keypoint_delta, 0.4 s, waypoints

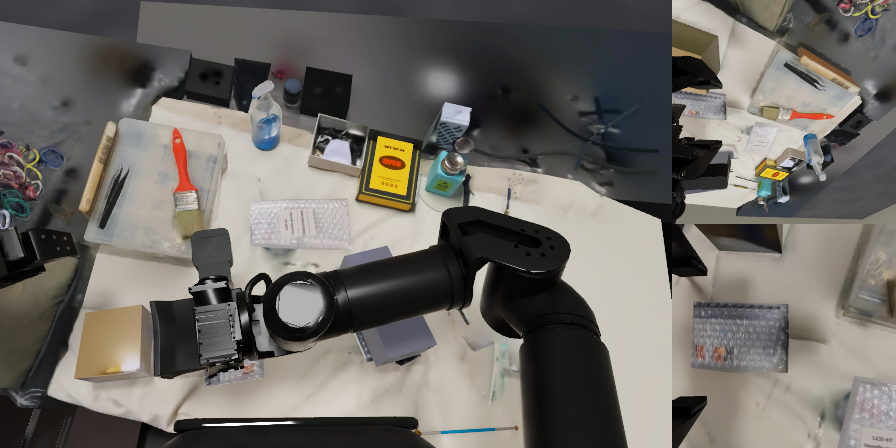R -61 778 86, 0 100 0, 98 0 20, 105. L -263 605 166, 53 75 39, 73 -64 23, 53. Camera 846, 12 93 34, 99 -13 0

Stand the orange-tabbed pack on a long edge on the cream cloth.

R503568500499500503500501497 L501499500496503500502498503
